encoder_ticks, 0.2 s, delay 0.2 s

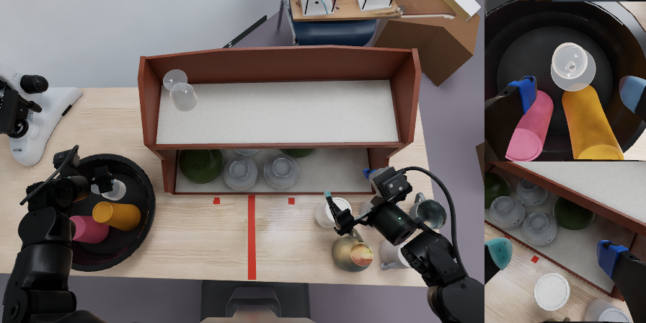R joints -37 65 16 119 53 13 -13, 273 -189 247, 70 39 -60, 48 -88 0, 87. L joints -34 -58 33 52 -67 -11 53, 306 424 132, 25 7 -97, 23 -97 -1, 79. Camera 150 -3 850, 28 5 -96, 0 -100 -6
1624,2787,2233,3402,2656,2195,1902,87,1656,1390,2419,2639,1291,1925,2648,79

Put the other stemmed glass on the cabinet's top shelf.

1624,2787,2233,3402,2656,2195,1902,88,1616,1455,2444,2522,1332,1881,2598,80
